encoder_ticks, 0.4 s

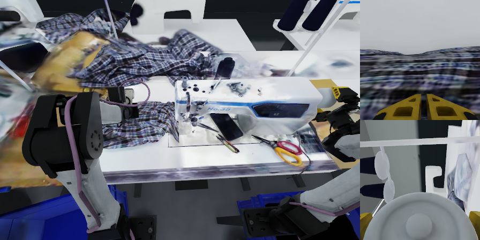R joints -51 120 52 80 -55 100, 395 -527 179, 99 7 11, 11 3 -99, 93. L joints 5 117 61 11 4 4, 492 280 20, 70 -1 -71, -2 -100 0, 5. Camera 20 83 596, 56 -5 -82, -6 -100 3
1464,3419,2635,2959,1423,3191,93,2106,3379,2739,2171,2094,2096,5

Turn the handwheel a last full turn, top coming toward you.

1404,3299,2602,2710,1338,3049,94,2104,3367,2824,2070,2091,2090,45
